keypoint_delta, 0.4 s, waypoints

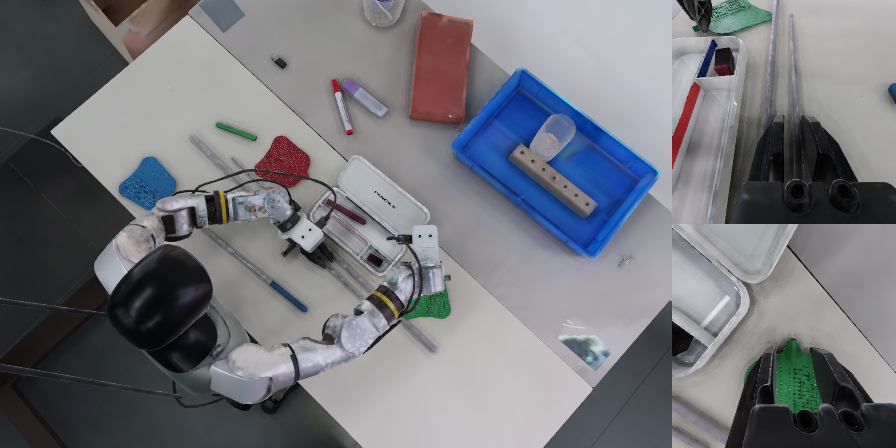R 185 1415 263, 9 96 27, 100 -10 1, 28. L -16 1421 279, 62 52 -59, -69 0 -72, 14. Camera 1431, 1 97 25, 100 -1 0

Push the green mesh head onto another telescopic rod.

R500505493503501499494502499 L499504499499500500499500500
